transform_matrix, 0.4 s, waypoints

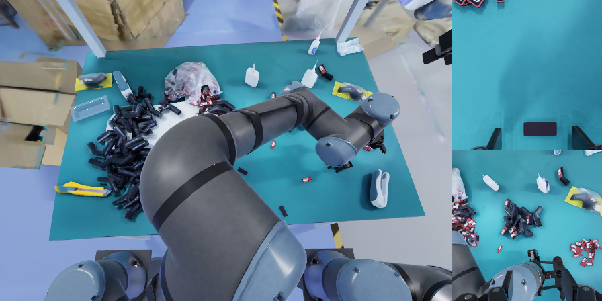R 409 -405 429, 27 24 -93, 13 -97 -21, 53. L 368 -351 17, 0 -1 -100, -98 -22 0, 71. Camera 82 -2 761, 39 0 -92, -1 -100 0
right matrix: 0.956 0.128 0.266 0.409 0.063 -0.969 0.239 -0.405 0.288 -0.211 -0.934 0.429; gripper: 0.053
left matrix: 0.217 -0.976 0.002 0.368 -0.976 -0.217 -0.008 -0.351 0.009 0.000 -1.000 0.017; gripper: 0.071

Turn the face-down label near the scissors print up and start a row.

right matrix: 0.955 0.128 0.266 0.409 0.063 -0.969 0.239 -0.405 0.288 -0.211 -0.934 0.429
left matrix: 0.214 -0.977 0.000 0.368 -0.977 -0.214 -0.006 -0.351 0.006 0.001 -1.000 0.013
